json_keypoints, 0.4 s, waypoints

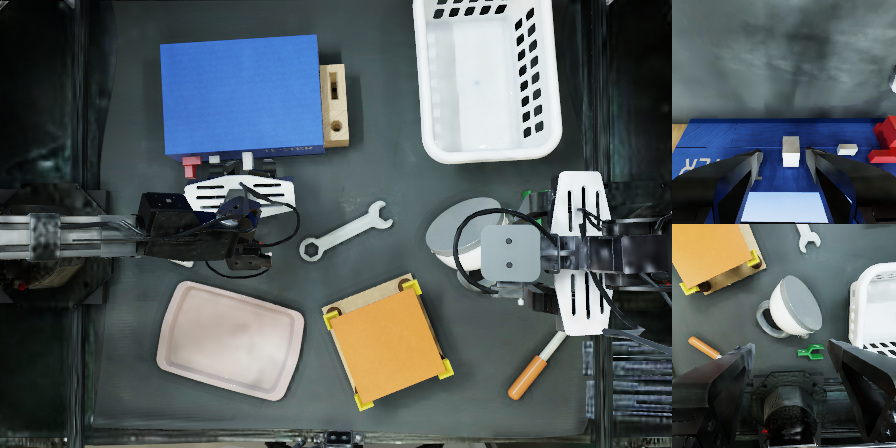R -6 -207 279, 0 25 -97, 100 1 0, 64. L 126 136 61, 50 1 -87, -4 100 -2, 36. Camera 0 -2 857, 4 1 -100, 0 -100 -1
{"right": {"points": [-5.8, -236.1, 395.4, -47.7, -206.8, 279.0, 36.1, -206.2, 279.2]}, "left": {"points": [66.9, 135.4, 165.4, 125.3, 164.2, 60.8, 127.5, 107.8, 61.6]}}

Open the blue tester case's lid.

{"right": {"points": [-6.1, -236.1, 395.2, -47.9, -207.0, 278.7, 35.9, -206.3, 279.0]}, "left": {"points": [68.2, 138.3, 159.4, 126.5, 169.2, 55.4, 129.1, 113.6, 55.2]}}
